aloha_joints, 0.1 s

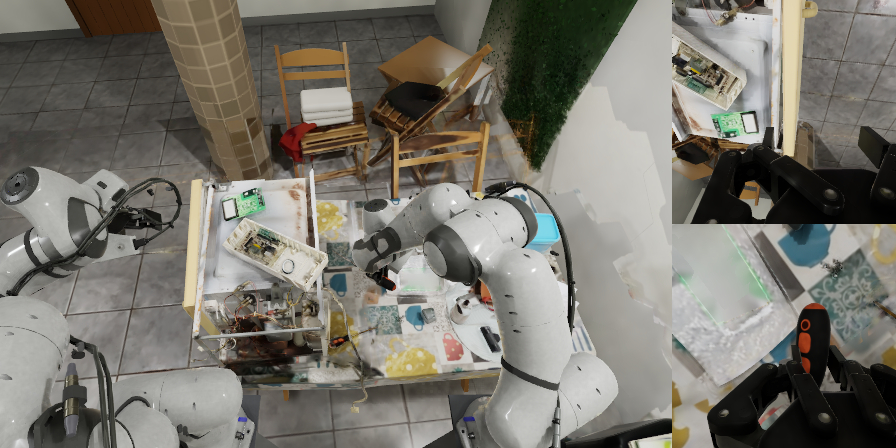R joints 26 45 2 -113 -4 145 -26, 469 -109 94, -20 -12 -97, -81 58 9, 34. L joints 7 -39 22 -151 0 131 15, 388 515 526, 36 -9 -93, -14 98 -14, 89. Camera -137 34 1319, 56 1 -83, 0 -100 -1
[0.116, -0.687, 0.376, -2.639, -0.002, 2.286, 0.254, 1.00, 0.450, 0.785, 0.027, -1.967, -0.066, 2.522, -0.455, 0.39]

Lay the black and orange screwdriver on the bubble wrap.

[0.116, -0.687, 0.376, -2.639, -0.002, 2.286, 0.254, 1.00, 0.438, 0.761, 0.036, -1.988, -0.066, 2.517, -0.464, 0.01]
